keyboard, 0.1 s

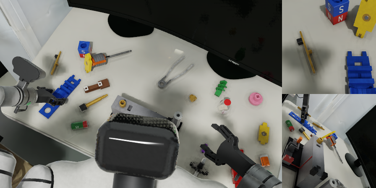R 192 790 237, -54 41 74, 36 -68 64, 62. L -300 952 438, 30 87 40, 82 -1 -58, 56. Camera 981, 0 91 42, 100 0 0

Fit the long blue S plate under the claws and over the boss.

L> d1 f2 w1
